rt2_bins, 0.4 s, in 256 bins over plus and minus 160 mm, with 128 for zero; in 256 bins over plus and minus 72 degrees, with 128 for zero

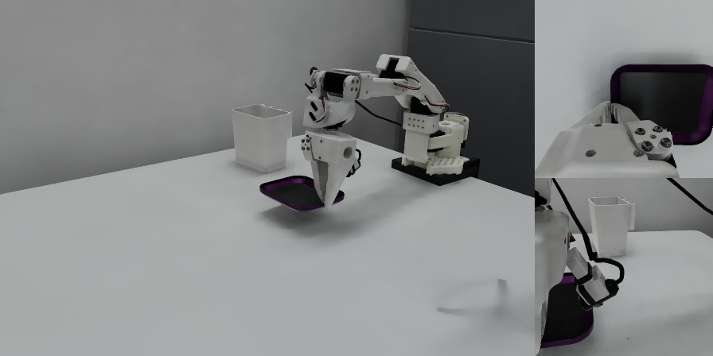R 284 60 47, 12 3 -99, 5 -100 -2, 2. Camera 738 603 340, -52 -77 -35, -83 56 0

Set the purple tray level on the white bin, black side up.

0 109 83 175 124 117 139 255
